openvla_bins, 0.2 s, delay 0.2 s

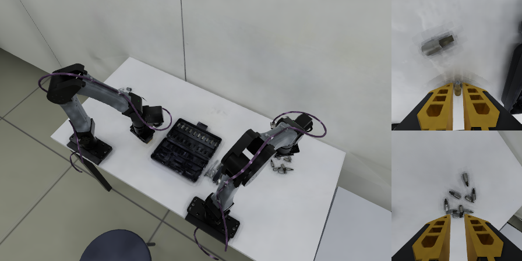R 345 92 1061, 16 39 91, 98 -16 -11, 19. L -227 38 1177, 1 52 85, 76 55 -34, 11. Camera 1035, 0 -52 -85

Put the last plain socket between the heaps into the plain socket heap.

120 120 120 126 123 119 85 132 120 118 130 138 122 0
